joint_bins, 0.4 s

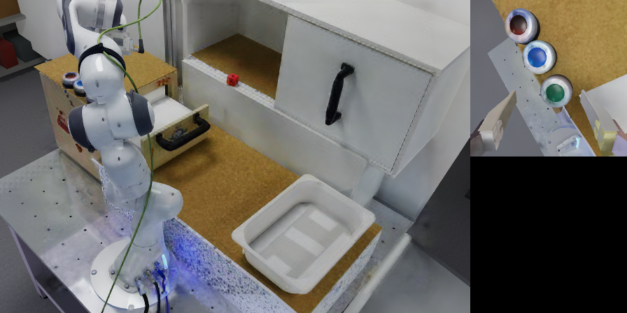R joints 26 -21 28 -103 24 94 41, 178 460 368, -10 29 -95, 85 -47 -24, 80. Camera -560 -814 1181, 58 47 -66, 67 -74 5

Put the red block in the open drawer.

125 116 121 114 128 138 124 255
